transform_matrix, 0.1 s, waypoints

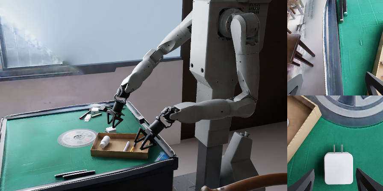R 625 -148 57, 41 6 -91, 17 -99 1, 59. L 594 267 127, 78 4 -62, -4 -99 -12, 89. Base. Camera 1056 1551 882, -33 -88 -34, -94 35 0
right matrix: 0.896 0.171 0.409 0.625 0.159 -0.985 0.064 -0.148 0.414 0.008 -0.910 0.057; gripper: 0.059
left matrix: 0.620 -0.044 0.783 0.594 -0.120 -0.992 0.040 0.267 0.775 -0.119 -0.621 0.127; gripper: 0.089
base: 0.000 0.000 0.000

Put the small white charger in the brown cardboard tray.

right matrix: 0.897 0.135 0.422 0.634 0.126 -0.991 0.049 -0.164 0.424 0.009 -0.905 0.046; gripper: 0.068
left matrix: 0.620 -0.044 0.784 0.594 -0.120 -0.992 0.039 0.266 0.776 -0.118 -0.620 0.128
base: 0.000 0.000 0.001
